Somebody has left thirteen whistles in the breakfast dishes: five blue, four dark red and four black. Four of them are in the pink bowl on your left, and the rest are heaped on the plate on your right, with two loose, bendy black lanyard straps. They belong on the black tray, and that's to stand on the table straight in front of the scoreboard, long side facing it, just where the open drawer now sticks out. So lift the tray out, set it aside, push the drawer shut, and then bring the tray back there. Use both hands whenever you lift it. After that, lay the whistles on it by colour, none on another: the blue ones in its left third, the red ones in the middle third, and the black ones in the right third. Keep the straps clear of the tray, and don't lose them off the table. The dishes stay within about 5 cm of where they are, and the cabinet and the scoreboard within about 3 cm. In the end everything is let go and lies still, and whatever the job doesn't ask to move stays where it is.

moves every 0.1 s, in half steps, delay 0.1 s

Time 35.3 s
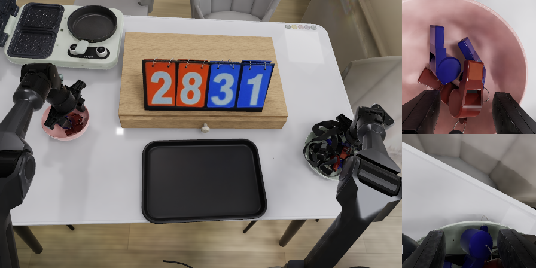C561 R640711364534592520551500414044 L426705371509599514542483589042

R506506498 L500514498
R506504498 L500510498
R504504500500500500460 L500504500500500500460
R502502500500500500460 L502500500500500500460
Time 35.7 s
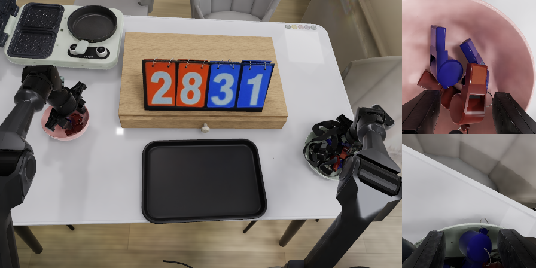C561 R641712364534592519550500414037 L426707371509599513542484589036

R500500500500500500471 L500500500500500500472
R500500500500500500472 L500500500500500500472
R500500500500500500472 L500500500500500500472
hold
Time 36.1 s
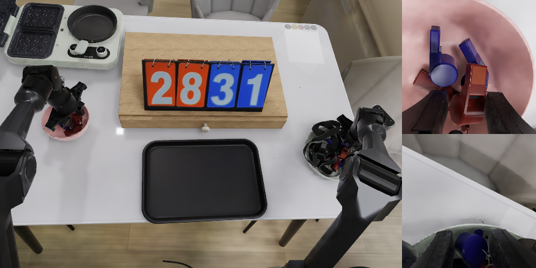C561 R641712364534592519550499413029 L426707371509599513542484589029

hold
R496492498 L500492498
R492484496 L498484496
R482466491 L496466494
R473448486 L494446492502500500490
R457428480 L497424486512500501490
R445420473 L501408486522502501490
R416428469492490500490 L507428482523524513490
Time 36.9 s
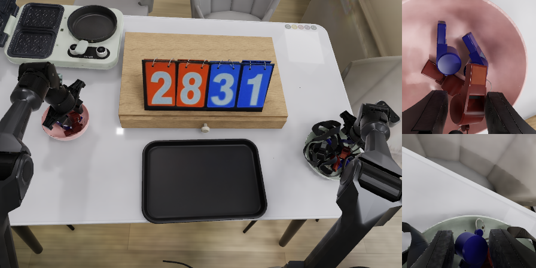C561 R639703362536591520550500413029 L426700369510598515543482589029

R390440468490482499490 L511456485525544527490
R372448467486478497490 L519478483522560539490
R368448465484476495490 L525486481522564541490
R386454464484480495490 L525484481522566543490
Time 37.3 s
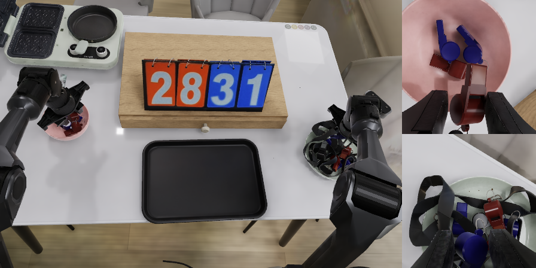C561 R622690360535591522558497419029 L429693365502597525564480575029

R404462465486484497490 L525482483524564541490
R443484473488490497490 L519482489522556537490
R475500479490496499490 L516484495518546531490
R493512482490500499490 L508488504513530521490
